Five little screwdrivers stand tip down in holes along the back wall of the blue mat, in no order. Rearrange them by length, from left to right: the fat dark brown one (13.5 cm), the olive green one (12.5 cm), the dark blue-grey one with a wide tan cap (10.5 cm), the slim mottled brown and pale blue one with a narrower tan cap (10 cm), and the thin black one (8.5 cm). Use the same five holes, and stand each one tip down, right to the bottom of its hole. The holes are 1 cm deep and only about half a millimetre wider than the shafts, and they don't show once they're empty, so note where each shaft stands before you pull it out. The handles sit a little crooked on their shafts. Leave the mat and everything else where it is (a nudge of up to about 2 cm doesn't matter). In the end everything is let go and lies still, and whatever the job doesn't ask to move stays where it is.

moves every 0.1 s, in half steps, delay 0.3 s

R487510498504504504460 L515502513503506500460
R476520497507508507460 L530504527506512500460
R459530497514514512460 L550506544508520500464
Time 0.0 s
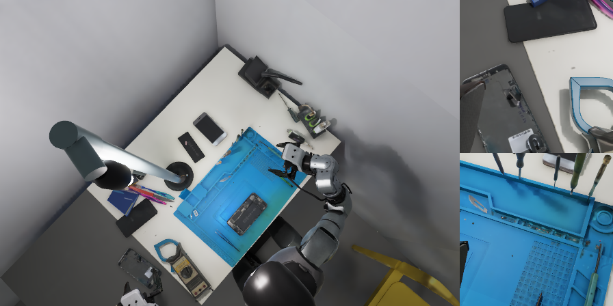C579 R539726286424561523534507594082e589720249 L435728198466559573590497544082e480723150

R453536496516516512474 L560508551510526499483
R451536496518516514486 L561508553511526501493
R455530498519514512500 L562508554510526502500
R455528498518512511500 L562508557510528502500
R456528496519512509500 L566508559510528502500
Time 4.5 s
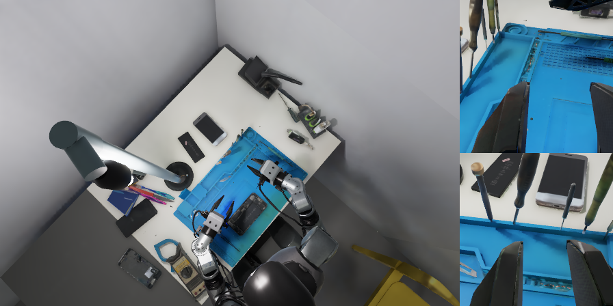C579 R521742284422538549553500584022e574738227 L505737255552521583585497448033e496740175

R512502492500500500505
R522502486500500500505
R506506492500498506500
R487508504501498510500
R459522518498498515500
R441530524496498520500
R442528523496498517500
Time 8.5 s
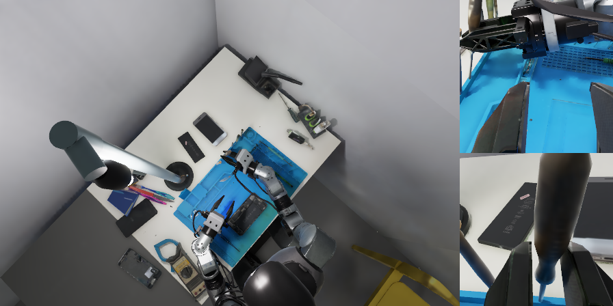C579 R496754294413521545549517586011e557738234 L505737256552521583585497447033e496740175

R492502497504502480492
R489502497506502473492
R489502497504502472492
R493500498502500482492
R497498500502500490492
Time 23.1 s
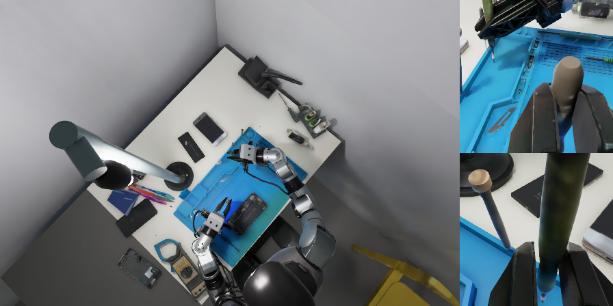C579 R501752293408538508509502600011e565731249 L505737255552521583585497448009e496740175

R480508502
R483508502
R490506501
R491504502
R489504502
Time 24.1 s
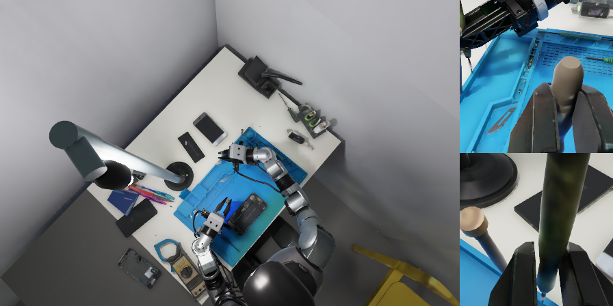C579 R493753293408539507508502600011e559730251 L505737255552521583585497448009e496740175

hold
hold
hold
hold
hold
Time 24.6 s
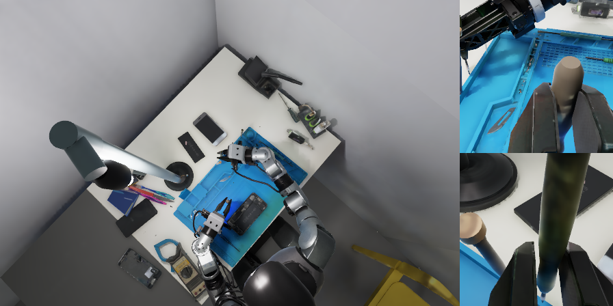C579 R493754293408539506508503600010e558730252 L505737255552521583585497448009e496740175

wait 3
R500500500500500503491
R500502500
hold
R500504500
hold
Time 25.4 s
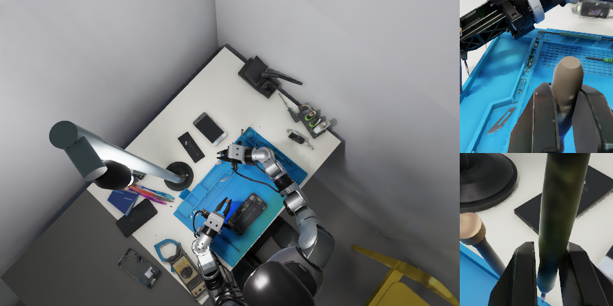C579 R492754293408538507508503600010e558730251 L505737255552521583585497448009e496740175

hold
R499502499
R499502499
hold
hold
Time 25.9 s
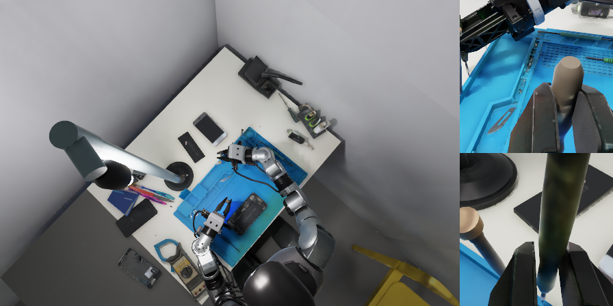C579 R492754293408538506508503600010e558730251 L505737255552521583585497448009e496740175

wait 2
R500502500
hold
R500502500
R500502500
R500504500
R500504500
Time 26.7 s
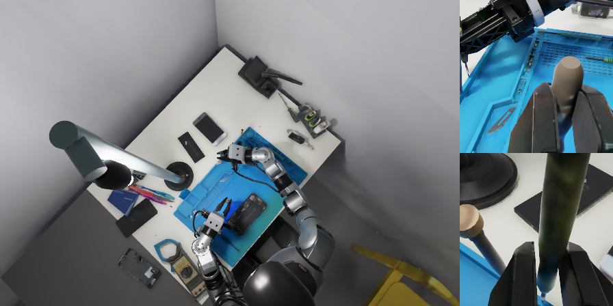C579 R492755293408538506508503600010e558730251 L505737255552521583585497448009e496740175

hold
R500504500
hold
hold
hold
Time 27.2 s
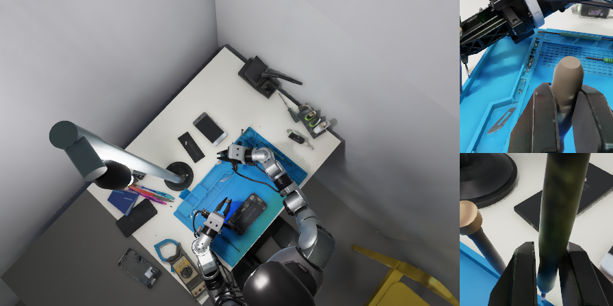C579 R492755293408538506508503600010e558730251 L505737255552521583585497448009e496740175

hold
R500504500
R500508500
R500510500
R500512500
R500510500
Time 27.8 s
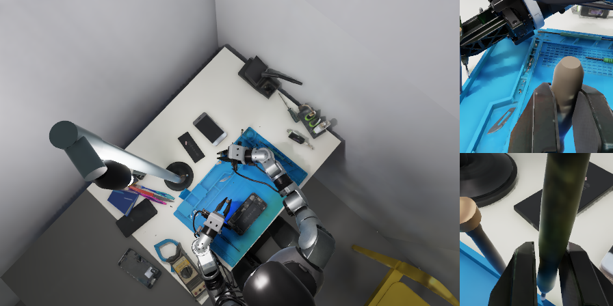C579 R492756293408538506508503600010e558730251 L505737255552521583585497448009e496740175

R500510500
R500508500
R503508500
R503506500
R503506500
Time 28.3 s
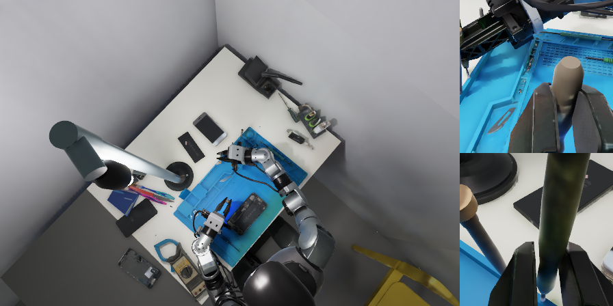C579 R492757293407537506508503600010e557730251 L505737255552521583585497448009e496740175

R501506499
R501504499
R501504499
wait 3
R501502499500500500514
R501502499500500500510
R501502499500500500507
hold
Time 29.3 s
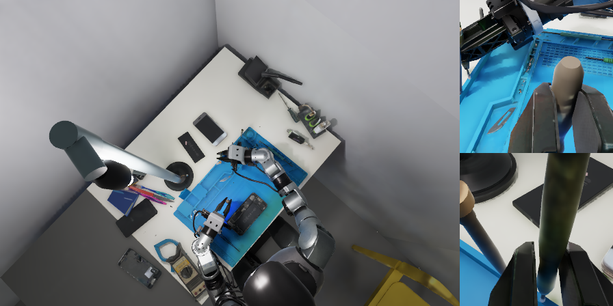C579 R492758293407537506508503600011e557730251 L505737255552521583585497448009e496740175

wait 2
R518498500
R537500499
R555496499
R563492505500504503500
R556492514500512503500
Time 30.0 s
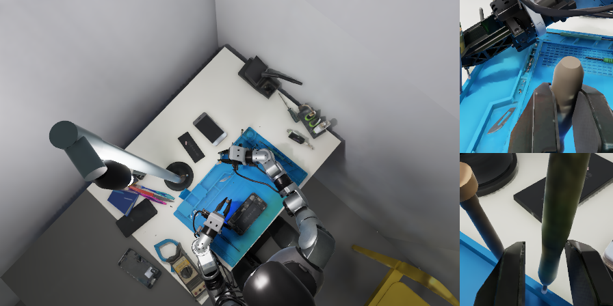C579 R494759292408538506508503600020e559731251 L505737255552521583585497448009e496740175

R547492522501518504500
R542496537501528504500
R541502549500534506500
R543506556498542504500
R548510559498544504500
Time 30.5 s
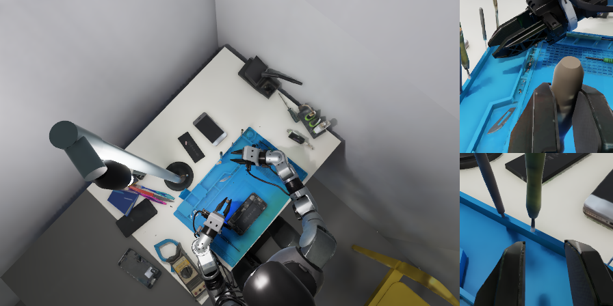C579 R506760294409538512515503599020e566733247 L505737255552521583585497448009e496740175

R552512558497544503500
R548510556500542503500
R535510536499528501500
R521510532499522501500
R512508535499520501500
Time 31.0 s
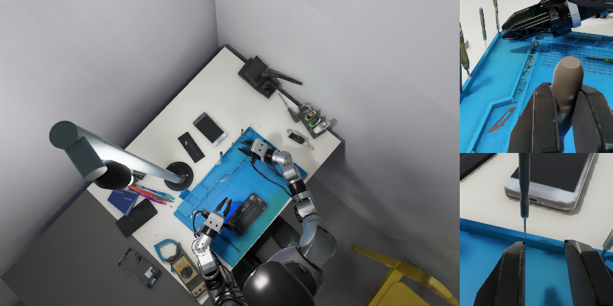C579 R514761304415536539543503590020e567734245 L505737255552521583585497448009e496740175

R498506534499516501500
R490502528500508500500
R489504521
R491504517
R494502511
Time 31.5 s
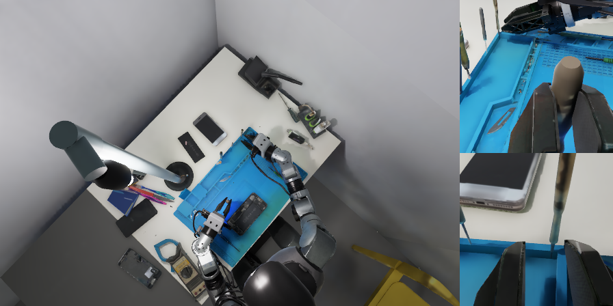C579 R515762311421535551556505583020e565733246 L505737255552521583585497448009e496740175

R494500511
R491500511
R489500512
R491500511
R494500508
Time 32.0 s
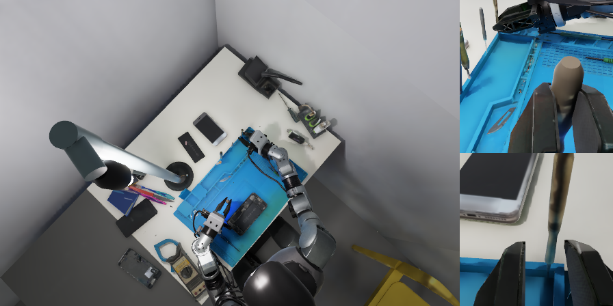C579 R513763314422536552557505582020e562732249 L505737255552521583585497448009e496740175

R498498504
R500498503
R500496503
R500496503
R500496503
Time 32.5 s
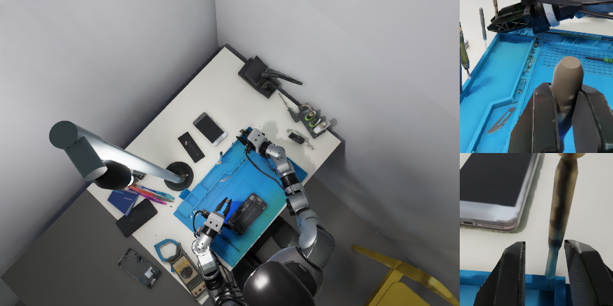C579 R511763315422536551557505582020e560731251 L505737255552521583585497448009e496740175

R500496503
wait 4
R501500501500502500480
R501500501500502500480
R501500501500500500493
R500502500499500501495
R500500500499500499495
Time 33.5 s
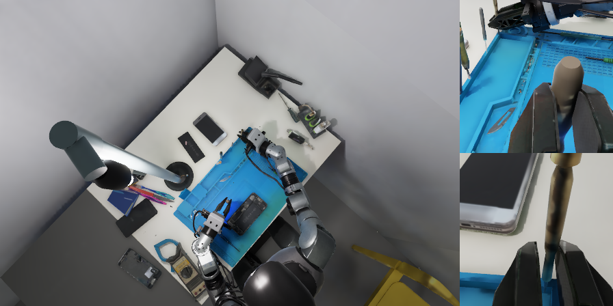C579 R511763316422536552557504582007e560731251 L505737255552521583585497448009e496740175

R501496501499502499495
R500492500
R500488500
R500484500
R501484499
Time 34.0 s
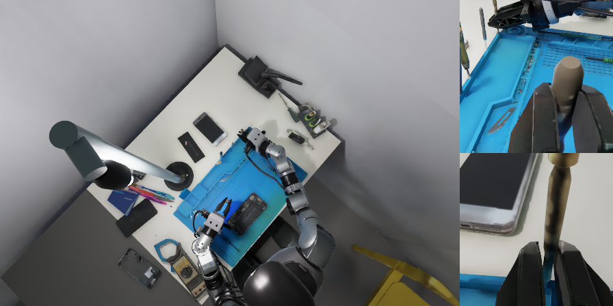C579 R511762316423537552557504582006e560731251 L505737255552521583585497448009e496740175

R501486499
R501488499
R500494497
hold
hold
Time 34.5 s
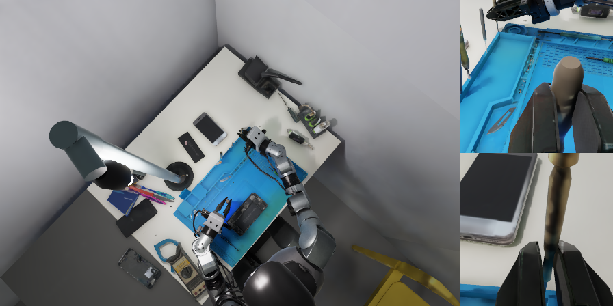C579 R511759316423537552557503582006e561731250 L505737255552521583585497448009e496740175

R501504499
R501504499
R501504499
hold
hold
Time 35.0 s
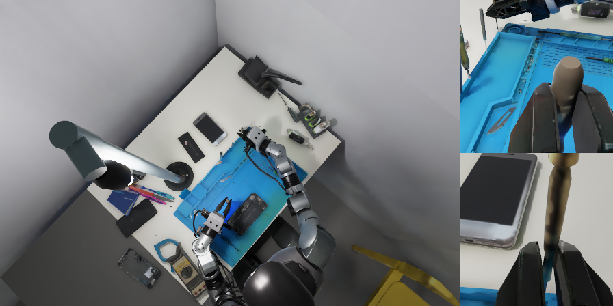C579 R511758316423537553558503582006e561731250 L505737255552521583585497448009e496740175

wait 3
R506496486
R514492474
R506488471501492501495
R493486474503486503495
R482494484501486501495
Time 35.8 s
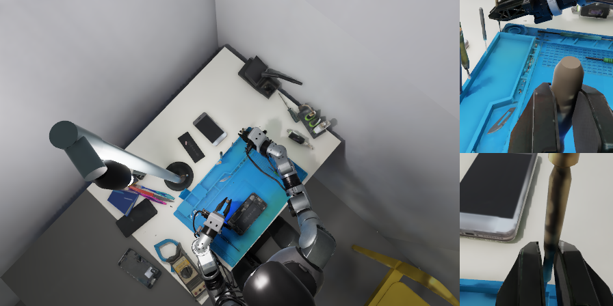C579 R513759315423537552558504582006e562732249 L505737255552521583585497448009e496740175

R478498490501490501495
R478502496500492500495
R483502499
R484502501
R484502501
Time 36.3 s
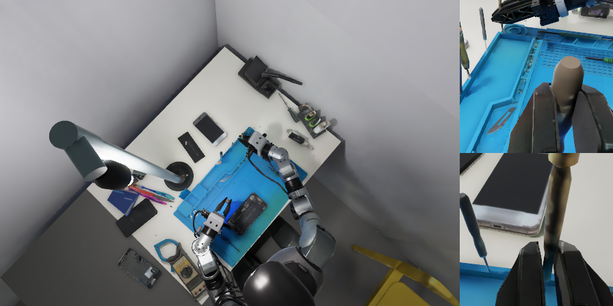C579 R511758311419536547552504586006e564733247 L505737255552521583585497448009e496740175

R483502502
R483502502
R487502501
R492502500
R494500500
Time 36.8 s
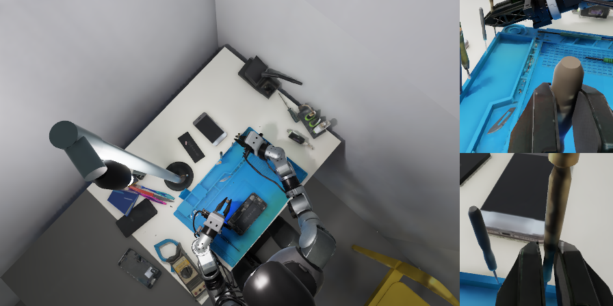C579 R508758311418536545550505586006e562732249 L505737255552521583585497448009e496740175

R494498500
R494498500
R494498500
R496498498
hold
hold
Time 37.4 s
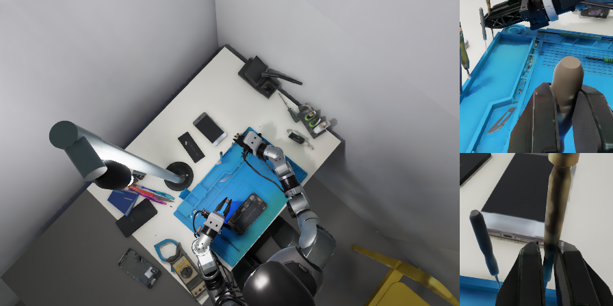C579 R507759311418536545550505587006e561732249 L505737255552521583585497448009e496740175

hold
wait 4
R501502501
hold
R501504501
R501502501
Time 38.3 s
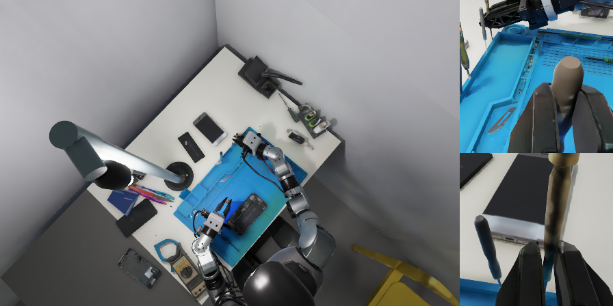C579 R507758310418536545550505587006e561732249 L505737255552521583585497448009e496740175

R501502501
R500502500
hold
R501502501
R501504501
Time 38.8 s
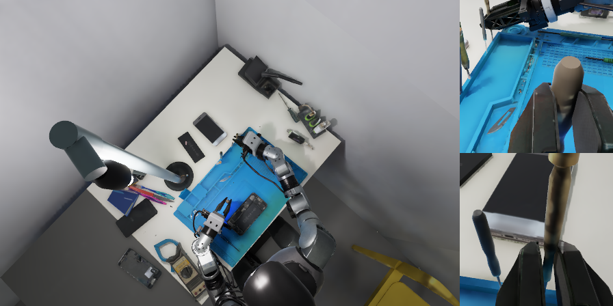C579 R507759310418536545550505587006e561732249 L505737255552521583585497448009e496740175

hold
hold
hold
hold
hold
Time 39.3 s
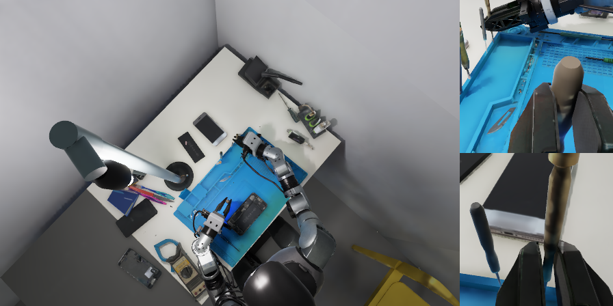C579 R507760310418536545550505587006e561732249 L505737255552521583585497448009e496740175

R500502500
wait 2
R500502500
R500504500
R500504500
R500504500
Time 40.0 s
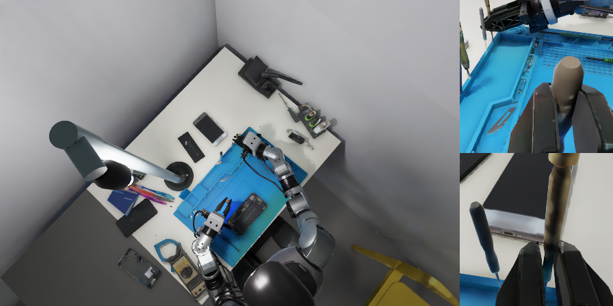C579 R507760310418536545550505587006e561732249 L505737255552521583585497448009e496740175

hold
hold
hold
hold
R500504500
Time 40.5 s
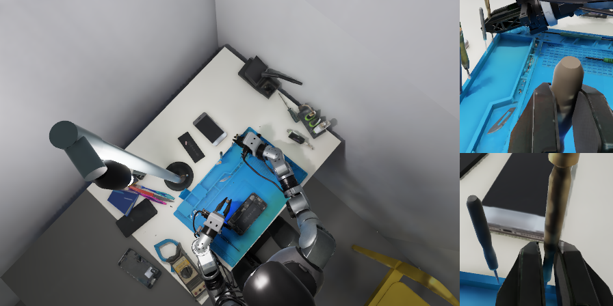C579 R507761310418536545550504587006e560732249 L505737255552521583585497448009e496740175

R500508500
R500510500
R500510500
R500508500
R500508500
R500504500
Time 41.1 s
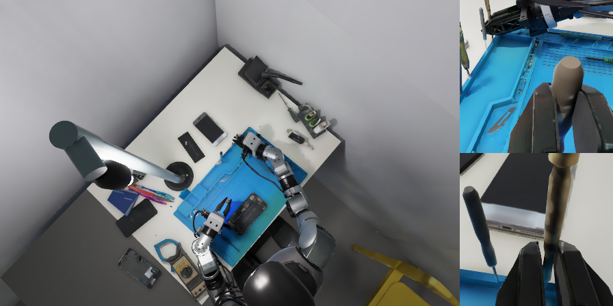C579 R507762310418536545550504587006e560732249 L505737255552521583585497448009e496740175

hold
hold
hold
R500502500500500500514
R500502500500500500513
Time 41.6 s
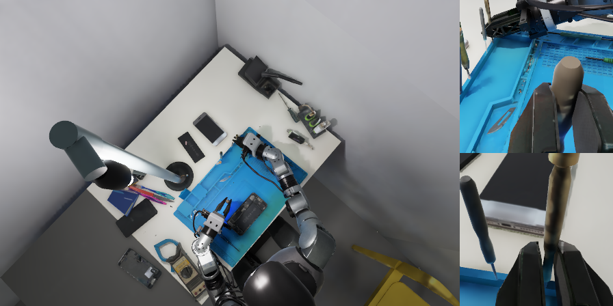C579 R507763310418536545550504587006e560732249 L505737255552521583585497448009e496740175

R500502500500500500509
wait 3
R516500491
R532500482
R547496468
R549490461
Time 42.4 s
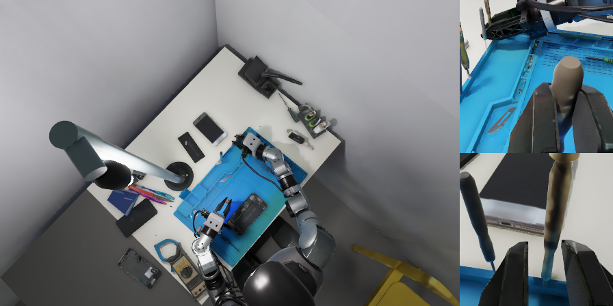C579 R507763310418536545550504587017e561732249 L505737255552521583585497448009e496740175

R528480459501500504500
R503470462503500506500
R474472475503500506500
R461478487501500504500
R469492493
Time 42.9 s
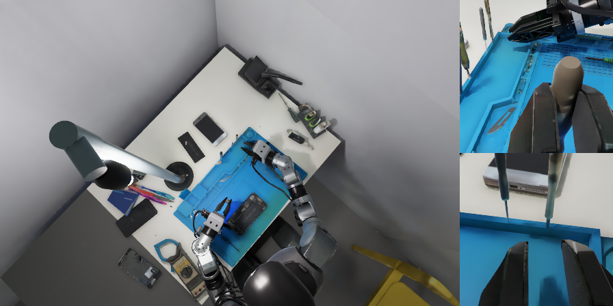C579 R515762303419536546550504586017e567735241 L505737255552521583585497448009e496740175

R474498502
R477502507
R475506509
R483510508
R484508506
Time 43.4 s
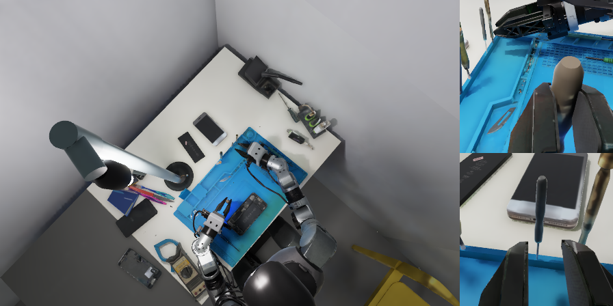C579 R509757302417532546550504587017e565736240 L505737255552521583585497448009e496740175

R490506504
R491506502
R490504504
R487504504
R487504504
